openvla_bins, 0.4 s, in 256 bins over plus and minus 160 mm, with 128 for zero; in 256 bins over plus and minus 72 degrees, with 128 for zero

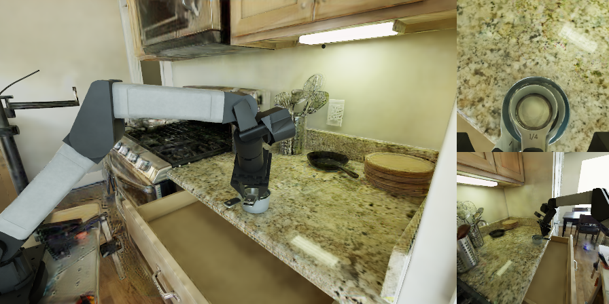R 58 112 567, 15 59 80, 97 8 -24, 38. Camera 361, -3 -94 -33

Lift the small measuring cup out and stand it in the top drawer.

128 128 128 128 128 128 0
